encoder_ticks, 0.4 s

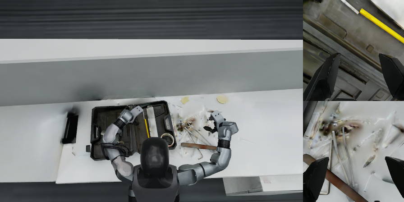R joints -47 -75 1 23 9 52 84, 311 -334 166, 46 30 -84, 50 -87 -4, 82. L joints -94 51 -68 22 -55 72 -35, 354 131 87, 20 -25 -95, -73 -69 3, 56. Camera -117 32 1144, 51 0 -86, 2 -100 2
1515,1194,2061,2315,2149,2635,3001,82,981,2629,1277,2298,1420,2865,1655,56

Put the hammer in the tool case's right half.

1515,1194,2061,2315,2149,2635,3001,82,953,2782,1109,2185,1589,2612,1394,54
